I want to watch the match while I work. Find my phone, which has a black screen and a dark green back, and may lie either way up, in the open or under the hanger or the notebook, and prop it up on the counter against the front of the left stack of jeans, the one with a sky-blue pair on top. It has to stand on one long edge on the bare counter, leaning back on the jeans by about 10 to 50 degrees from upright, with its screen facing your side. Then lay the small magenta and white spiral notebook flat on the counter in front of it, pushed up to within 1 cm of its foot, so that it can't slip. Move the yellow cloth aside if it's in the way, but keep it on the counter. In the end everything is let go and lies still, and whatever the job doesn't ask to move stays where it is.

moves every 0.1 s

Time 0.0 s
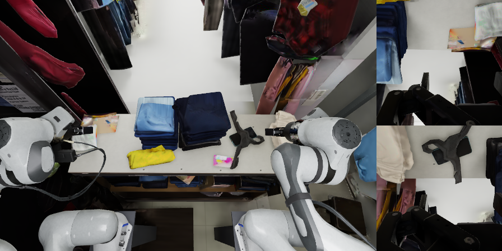C561 R591678343500588547400501499088e577633193 L387675341499588548400500497088e405633191

R496514503498502500500
R492528506497504501500
R492528508498504500500
R492526508498504501500
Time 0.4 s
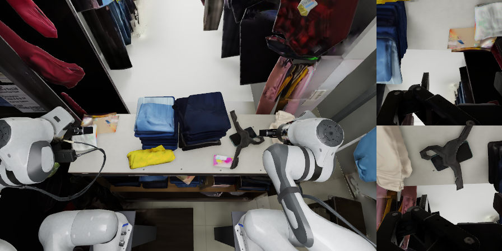C561 R588687345501590544400500503088e577629197 L387675341499588548400500497088e405633191

R492527506496505501500
R490535508495505501500
R493524508498504500500
R493522506498504501500
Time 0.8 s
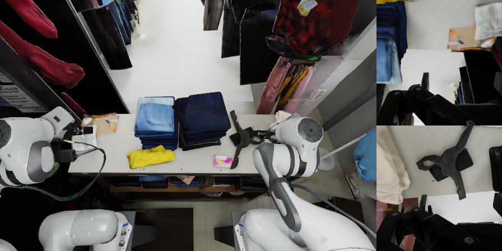C561 R585698347503592539400499510088e576623204 L387675341499588548400500497088e405633191

R492527505496506501500
R490537507495507501500
R493524508497505500500
R494522505497504501500
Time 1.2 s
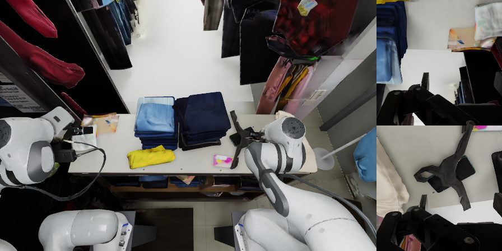C561 R581710349505594533402499518088e574617214 L387675341499588548400500497088e405633191

R492527503496505501500
R490537505495506501500
R493525506497504501500
R494522504498504501500
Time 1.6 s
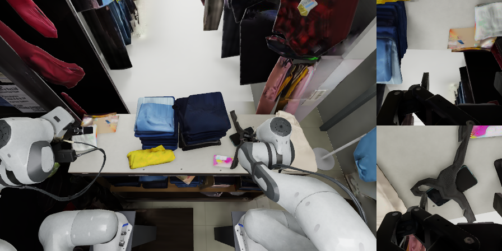C561 R578722350506596527403499525088e573611225 L387675341499588548400500497088e405633191

R492526503497505501500
R490537504496506501500
R494525505497504501500
R494522505498503500500
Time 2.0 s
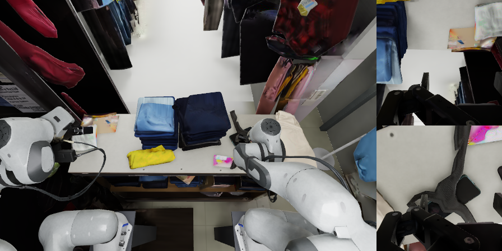C561 R575733351506598521405499531088e573607239 L387675341499588548400500497088e405633191

R492525503498503500500
R491533504498503500500
R495527505498503501500
R496517504
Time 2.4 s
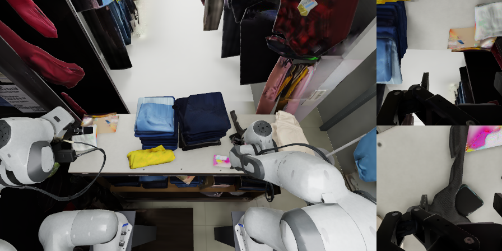C561 R572744352506598518406499535088e573606252 L387675341499588548400500497088e405633191

R495513502499501500500
R497513502
R498511502499501500500
R498509502
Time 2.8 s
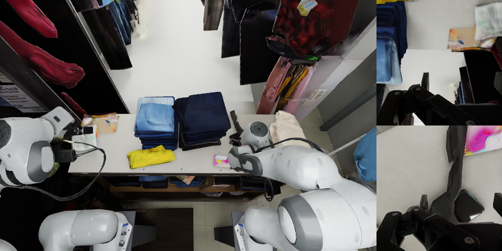C561 R571749352506598516407500536088e573606258 L387675341499588548400500497088e405633191

R498507502
R498507501500501500500
R498507501
R498507502
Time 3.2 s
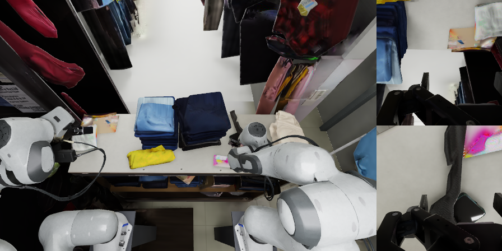C561 R570751352506599516407500537088e573606261 L387675341499588548400500497088e405633191

R499505502
R500502501
hold
hold
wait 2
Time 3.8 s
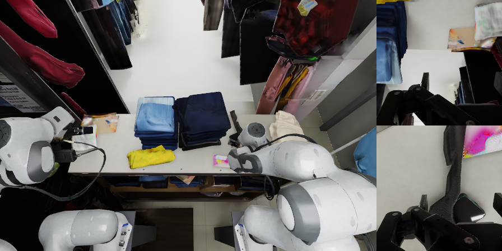C561 R570752353506599516407500537088e574606264 L387675341499588548400500497088e404633192

R500505501500501500469 L504510500498506501500
R501511501500501500469 L508521500497511503500
R501515503500500500471 L512531501496515503500
R502514504500500500481 L512533501496517504500
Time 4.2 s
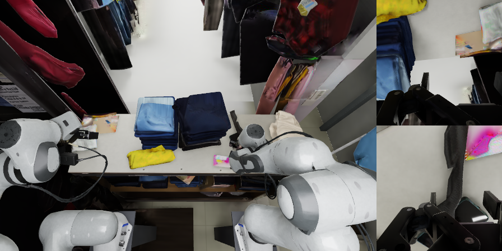C561 R570756353506599516407500538061e575607268 L391684341503590543401496515088e401632193

R501507503500500500491 L507521501497511503500
R500507502 L507521502497510503500
R500509501 L510526501496514504500
R500509501 L510525501496511502500
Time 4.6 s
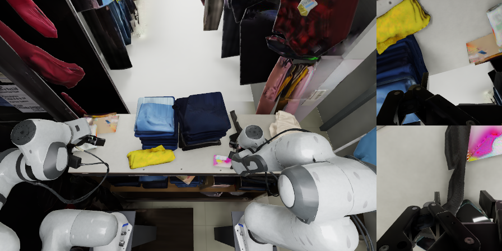C561 R570760353506599516407500538057e577608273 L395694341506593537406493532088e396628197

R501508503 L509522503497512502500
R501508503 L509526500496516504500
R501507501 L508522501497511502500
R501508502 L508521504498510503500
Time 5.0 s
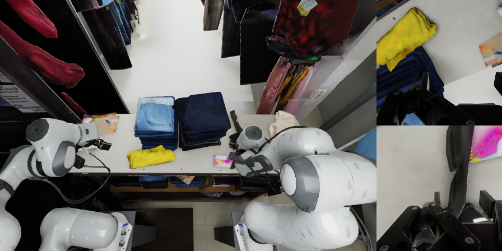C561 R571762354506599516407500538057e580609278 L398703341508595531413491549088e391624203

R500507502 L508525501496515505500
R500510502 L513535501494518505500
R501511503 L513534504495518504500
R501509503 L512532502495518504500
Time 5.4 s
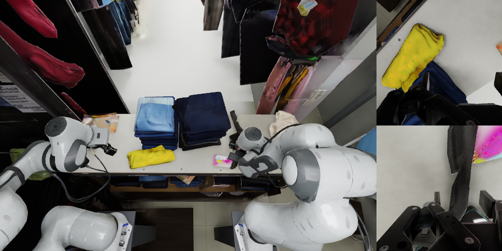C561 R571766354506599516407500538057e582611282 L403716341508597522429490570088e388617214

R500508502 L512533501495518504500
R499505501 L507520502497510503500
R499504502 L507520501497510503500
R500504502 L508524499496515504500
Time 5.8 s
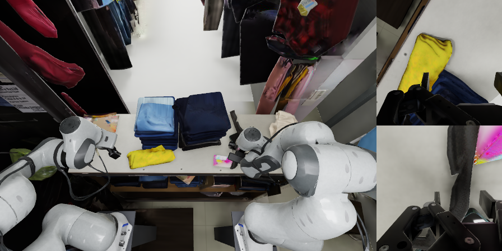C561 R571767355506599516407500538057e584612285 L406726341507599514445492583088e387612225

R500505501 L509524499496511502500
R500505501 L509524503497510502500
R500504501 L508525500497514503500
R500503501 L508524500497511503500
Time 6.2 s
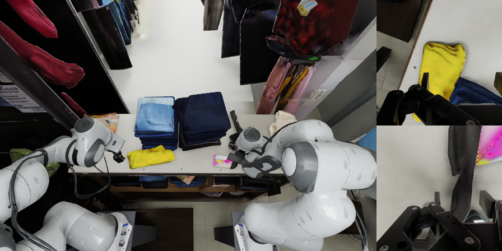C561 R571769355507599516407500538057e584612286 L410737341505600508462495592088e389609238

R500503501 L508521503498509503500
R499502501 L506516501497510502500
R499502501 L507519500497509502500
R499502501 L506516503498507502500
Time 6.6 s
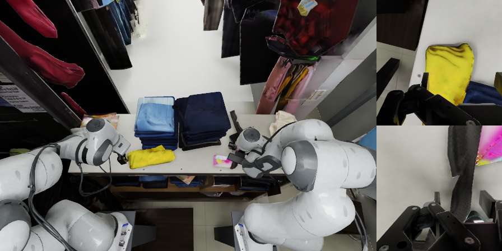C561 R571769355506599516407500538057e584613287 L413745341502600503474497597088e392607248

L503507502499504501500
L502505501499503500500
L503507500499504500500
L504509500499504501500
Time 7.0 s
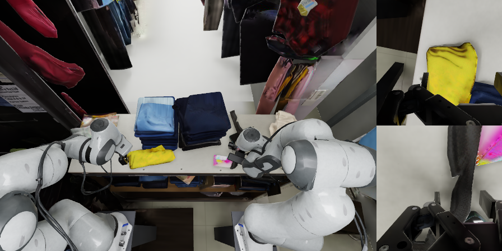C561 R571770355506599516407500538057e584613288 L414747341501600502480499598088e394606253

L504508502499504501500
L502506502499504501500
L502507501499503501500
L503507501499503501500
